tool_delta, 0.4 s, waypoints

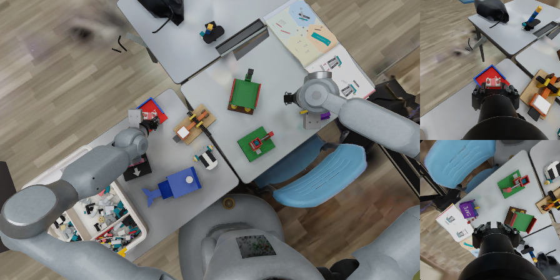R 284 993 293, 0 97 26, -100 1 -3, 23. L -241 1142 262, 2 87 49, 100 0 -3, 51. Camera 1165, 0 99 15, 100 0 0

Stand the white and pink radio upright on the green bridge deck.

R497437487496500485501 L502501499500501500459
